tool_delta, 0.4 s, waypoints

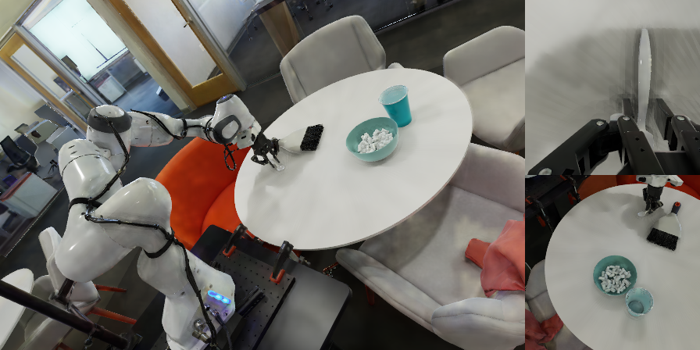R -389 728 1038, 0 100 -1, 86 0 51, 26. Camera 746, -34 55 76, 85 52 0

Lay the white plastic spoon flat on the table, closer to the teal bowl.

R501500501500500499474
